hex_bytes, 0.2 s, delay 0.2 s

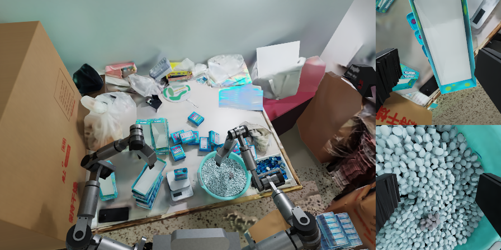R 226 1251 608, -2 100 2, 67 0 74, 72. L -198 1059 504, 0 100 0, 73 0 -68, 72. Camera 1398, 1 82 57, 100 -1 0

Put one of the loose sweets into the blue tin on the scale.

8157FD85D80B7EC7DA03C800800800800800800000
